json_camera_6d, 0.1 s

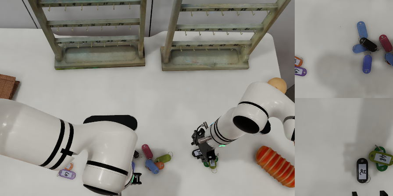R 144 147 801, -14 39 91, 34 89 -32, 37. L -61 200 678, -5 36 93, 100 0 5, 37. Camera 866, 4 -36 -93
{"right": {"position": [0.144, 0.147, 0.801], "rotation": [0.931, -0.260, 0.256, 0.336, 0.885, -0.322], "gripper": 0.037}, "left": {"position": [-0.061, 0.200, 0.678], "rotation": [-0.017, -0.933, 0.361, 0.999, 0.001, 0.050], "gripper": 0.037}}

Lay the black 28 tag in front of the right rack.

{"right": {"position": [0.147, 0.147, 0.805], "rotation": [0.932, -0.259, 0.255, 0.334, 0.886, -0.321], "gripper": 0.036}, "left": {"position": [-0.061, 0.200, 0.678], "rotation": [-0.017, -0.932, 0.361, 0.999, 0.001, 0.049], "gripper": 0.037}}
